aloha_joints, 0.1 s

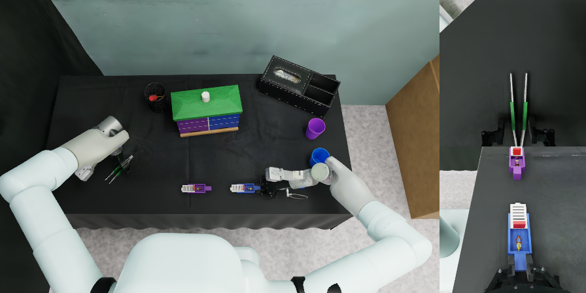R joints 53 64 -89 -84 37 -14 49, 343 -182 15, -1 77 -64, 100 1 0, 16. L joints -92 38 129 -68 101 -60 23, 427 336 23, -14 11 -98, 61 79 -1, 35. Camera 46 -43 1177, 37 0 -93, 0 -100 -1
[-1.609, 0.657, 2.258, -1.192, 1.766, -1.049, 0.407, 0.51, 0.920, 1.109, -1.559, -1.462, 0.643, -0.247, 0.860, 0.22]

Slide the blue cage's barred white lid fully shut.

[-1.675, 0.740, 2.138, -1.314, 1.371, -1.179, 0.058, 0.51, 0.920, 1.109, -1.559, -1.463, 0.643, -0.246, 0.860, 0.00]
